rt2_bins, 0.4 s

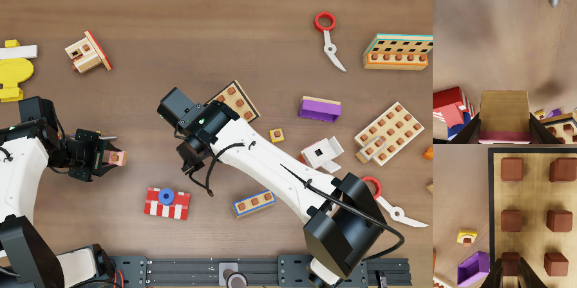R 299 -32 132, 39 -23 -89, 80 56 21, 13. L 248 221 94, 16 -54 -83, 93 -19 31, 31. Camera 32 -2 896, 29 -1 -96, 0 -100 1

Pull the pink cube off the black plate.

0 139 167 113 156 167 150 255 123 165 110 138 160 158 213
